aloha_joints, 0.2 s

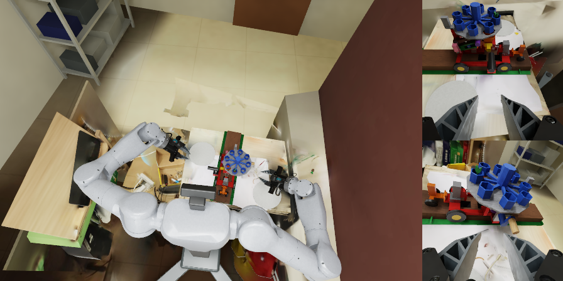R joints 45 29 -63 -106 23 -14 54, 319 -282 162, 43 71 -56, 90 -30 32, 28. L joints 33 -27 -20 -98 -35 14 -64, 369 109 191, -6 -71 -70, -100 9 0, 28. Camera -155 -47 1355, 48 3 -88, 10 -99 2
[0.576, -0.478, -0.353, -1.718, -0.604, 0.247, -1.109, 0.34, 0.780, 0.507, -1.094, -1.843, 0.405, -0.248, 0.948, 0.33]

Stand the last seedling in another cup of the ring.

[0.576, -0.478, -0.353, -1.718, -0.604, 0.247, -1.109, 0.34, 0.778, 0.482, -1.067, -1.829, 0.359, -0.271, 0.964, 0.34]
